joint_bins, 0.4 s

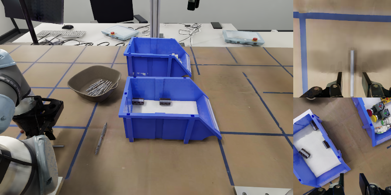R joints 103 -85 80 -86 -90 -47, 492 -126 382, 1 0 -100, 86 -50 1, 28. L joints -65 -64 -161 -45 90 112, 232 335 27, 1 0 -100, -100 -5 -1, 34. Camera -68 -18 508, 74 5 -67, 5 -100 -2

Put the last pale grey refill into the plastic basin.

128 128 128 128 128 128 81 128 126 128 130 128 128 89
